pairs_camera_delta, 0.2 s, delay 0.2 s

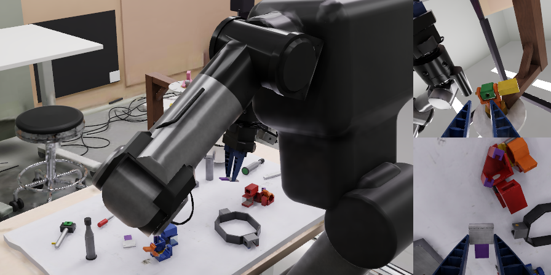R 65 101 1515, -17 97 19, 38 24 -89, 29. L -48 -41 1335, 20 -45 87, -93 -37 2, 21. Camera 768, 0 -92 -40

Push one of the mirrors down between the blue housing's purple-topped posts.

R: position x=-14 y=-4 z=-23 rotation rx=-4.1 ry=-1.0 rz=+3.3 grip=-29 | L: position x=+0 y=+5 z=+2 rotation rx=-1.5 ry=-0.6 rz=+5.0 grip=-1
